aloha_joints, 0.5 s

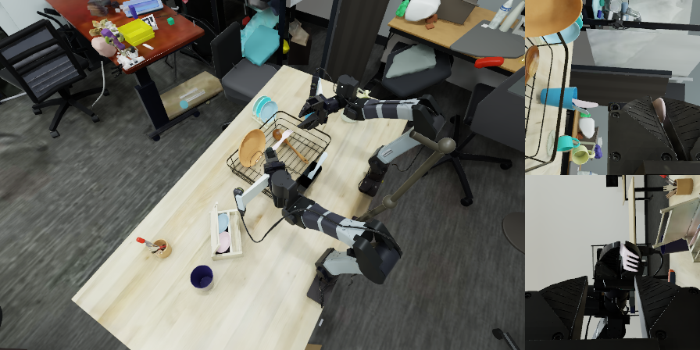R joints -8 71 40 28 -69 88, 336 -120 298, 48 88 0, -1 0 -100, 45. L joints -12 68 39 25 33 -89, 366 61 278, 70 -71 -7, 7 -3 100, 6. Camera 63 583 1060, 29 -46 -84, -85 -53 0
[-0.209, 1.185, 0.676, 0.438, 0.585, -1.558, 0.06, -0.136, 1.232, 0.705, 0.490, -1.207, 1.537, 0.48]

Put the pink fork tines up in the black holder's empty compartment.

[-0.224, 1.190, 0.666, 0.526, 0.549, -1.579, 0.00, -0.136, 1.232, 0.705, 0.490, -1.207, 1.537, 0.49]
